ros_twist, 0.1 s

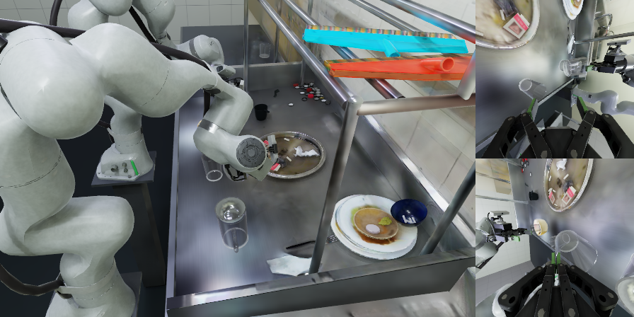R 389 54 221, 0 79 -61, 12 -61 -78, 4. L 363 299 217, 4 -79 -61, -3 -61 79, 87. Camera 284 -774 850, 11 79 -61, 99 -13 1

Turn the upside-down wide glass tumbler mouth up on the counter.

right_twist: {linear: {x: 0.009, y: 0.030, z: -0.043}, angular: {x: -0.38, y: -0.07, z: 0.00}}
right_gripper: {position: 0.000}
left_twist: {linear: {x: -0.008, y: 0.095, z: -0.026}, angular: {x: 0.38, y: -0.02, z: 0.03}}
left_gripper: {position: 0.088}
